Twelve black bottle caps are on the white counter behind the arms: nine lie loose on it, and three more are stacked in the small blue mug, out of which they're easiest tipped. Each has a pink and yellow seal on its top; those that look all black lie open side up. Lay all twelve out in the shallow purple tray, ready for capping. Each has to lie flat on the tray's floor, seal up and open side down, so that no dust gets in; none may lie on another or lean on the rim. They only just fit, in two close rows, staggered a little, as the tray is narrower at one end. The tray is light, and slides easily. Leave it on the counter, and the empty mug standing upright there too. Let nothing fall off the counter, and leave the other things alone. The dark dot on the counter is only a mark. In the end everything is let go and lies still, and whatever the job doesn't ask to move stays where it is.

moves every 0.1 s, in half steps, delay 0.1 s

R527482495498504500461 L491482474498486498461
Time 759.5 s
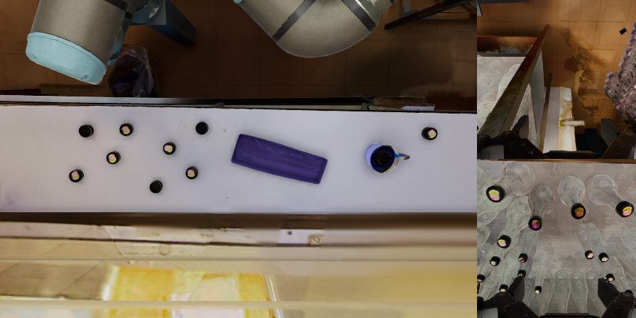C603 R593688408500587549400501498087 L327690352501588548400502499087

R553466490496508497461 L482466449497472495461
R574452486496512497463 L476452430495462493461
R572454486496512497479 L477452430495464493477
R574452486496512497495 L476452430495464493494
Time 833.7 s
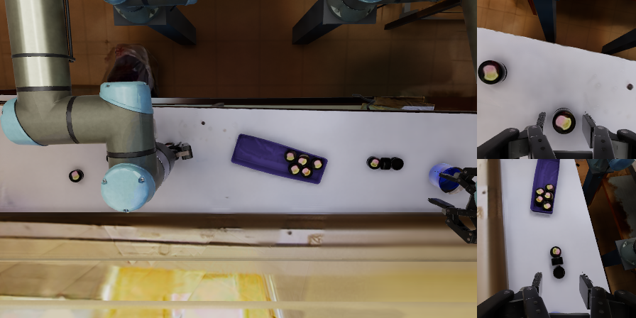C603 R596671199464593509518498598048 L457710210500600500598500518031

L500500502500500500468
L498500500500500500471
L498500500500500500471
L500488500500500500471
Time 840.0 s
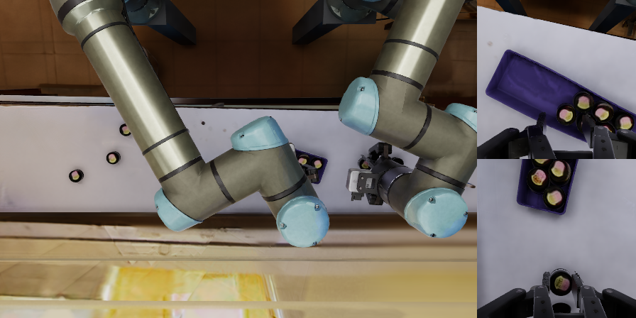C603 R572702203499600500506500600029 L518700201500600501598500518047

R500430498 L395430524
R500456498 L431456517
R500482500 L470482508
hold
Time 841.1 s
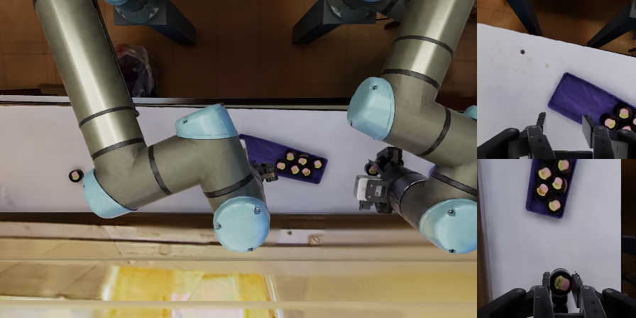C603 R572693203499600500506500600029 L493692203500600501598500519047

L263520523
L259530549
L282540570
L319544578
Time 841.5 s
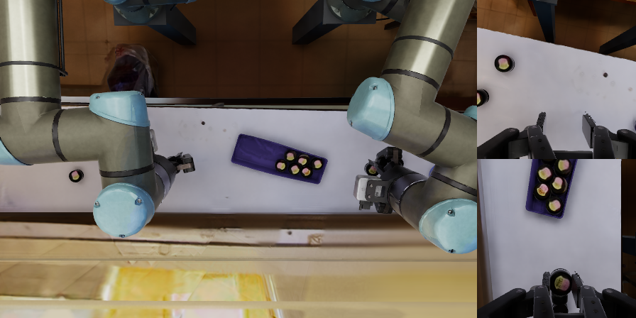C603 R572693203499600500506500600029 L450697210500600501598500519047

L365540571
L419528549
L465514523
L493504507
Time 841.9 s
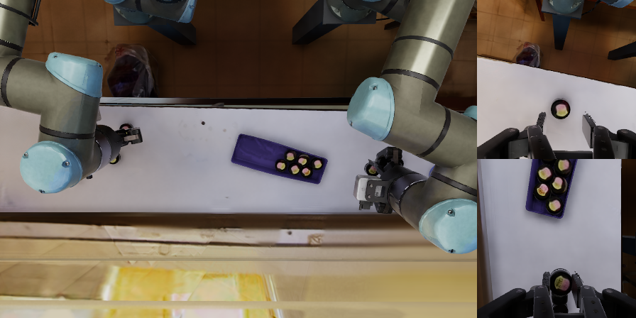C603 R572693203499600500506500600029 L432702220500600501598500519047

hold
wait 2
R478504498
R420514494
R344528497
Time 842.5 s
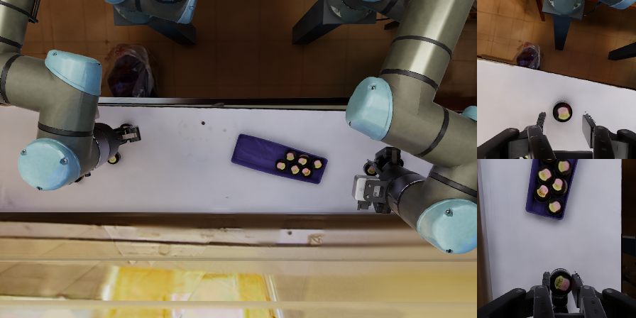C603 R569693202499600500506500600029 L432703220500600500598500519047

R288538510
R272542529
R296536542
R359526539
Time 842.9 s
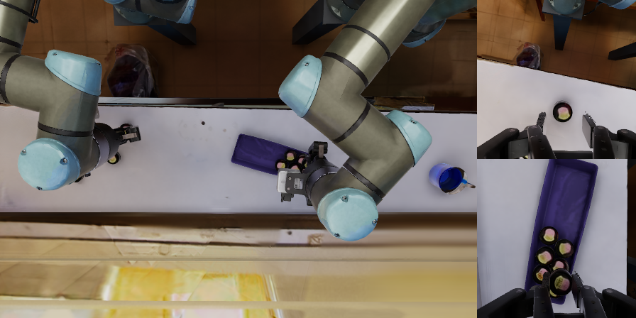C603 R529701206499600500506500600029 L432703220500600500598500518047

R436512522
R485504505
hold
hold
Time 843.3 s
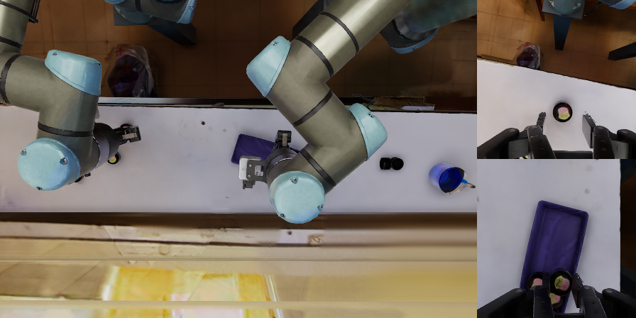C603 R520703209500600500506500600029 L432703220500600500598500518047

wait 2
R500506498 L500510500
R502516498 L500520502
R502524500 L499528504
R502526500 L499526504
R504516501 L499526504
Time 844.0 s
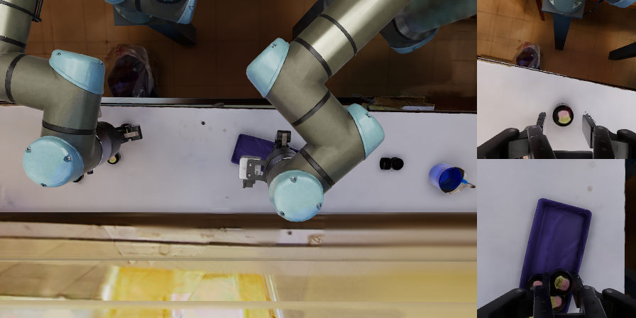C603 R521706209500600500506500600029 L432707221500600500598500518047

R508508502 L497526504
R505500503 L498518502500500500460
R504500503 L500508500500500500460
R500500502500500500514 L500500500500500500460
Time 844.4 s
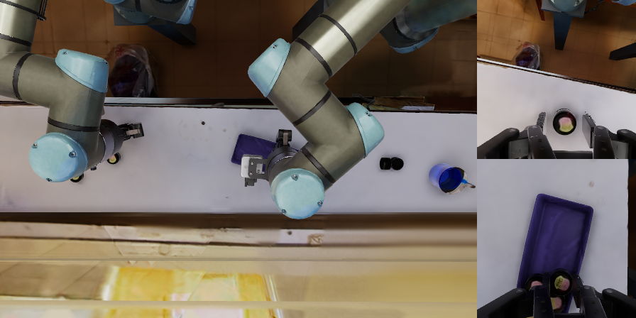C603 R521707209500600500506500600029 L432710221500600500598500518039

R500500500500500500508 L500500500500500500468
R500498500500500500511 L500500500500500500471
L502500500500500500471
R500484500500500500510 L500488500500500500471
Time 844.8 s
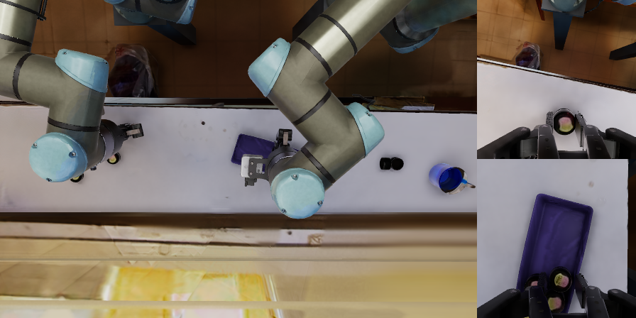C603 R521707209500600500506500600039 L432710221500600500598500518029

R500472500500500500509 L500476500
R540450496500500500508 L538452491
R579442494 L577440483
R608432489 L605430476
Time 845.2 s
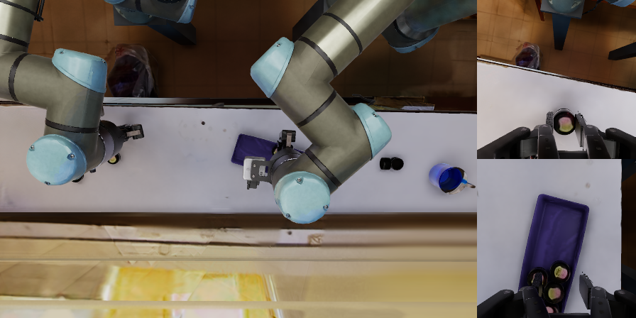C603 R525701209500600500506500600048 L436705221500600500598500518029

R606430491 L603430476
R567454493 L564456485
R529480498 L528480493
hold
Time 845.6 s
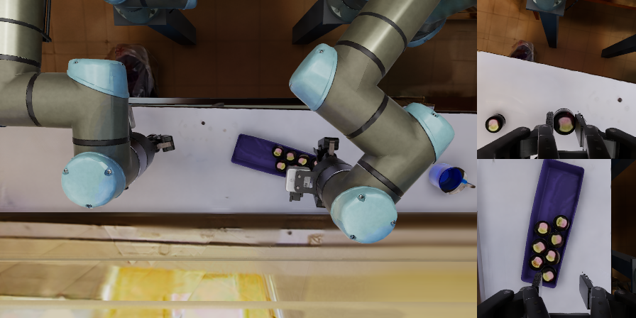C603 R541691207500600500506500600048 L451695217500600500598500518029

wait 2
R522504494
R580512477
R659522463
R717530465
